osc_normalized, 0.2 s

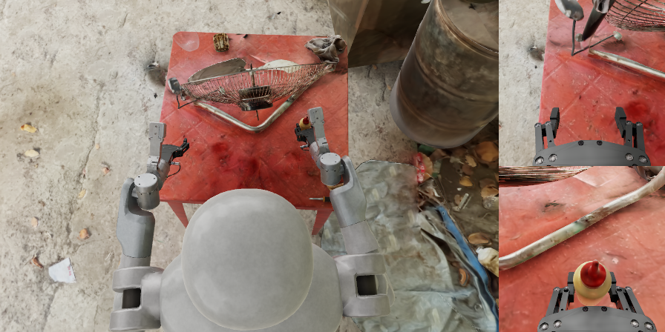R 532 -221 76, 82 13 -55, 16 -99 0, 39. L 469 218 162, 80 -14 -58, -17 -99 1, 69. Camera -9 -13 1267, 32 -1 -95, -6 -100 -2

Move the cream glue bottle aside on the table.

[0.032, -0.040, -0.025, -0.004, -0.010, -0.014, 0.21, 0.000, 0.000, 0.000, 0.000, 0.000, 0.000, -1.00]
